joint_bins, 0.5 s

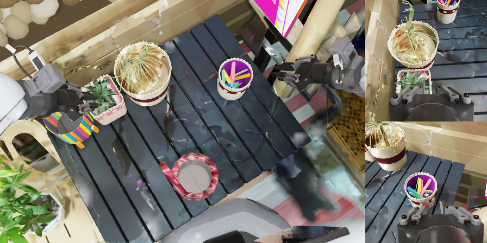R joints -68 41 12 97 30 -31 -25, 452 -253 169, 53 40 -74, 58 -81 -2, 22. L joints -16 -36 83 -79 -43 10 35, 506 213 198, 14 -46 -88, -98 -21 -5, 20. Camera 162 103 1036, 26 -9 -96, -32 -95 0

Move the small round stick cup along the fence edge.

175 135 94 99 117 121 108 61 128 128 128 128 128 128 128 59
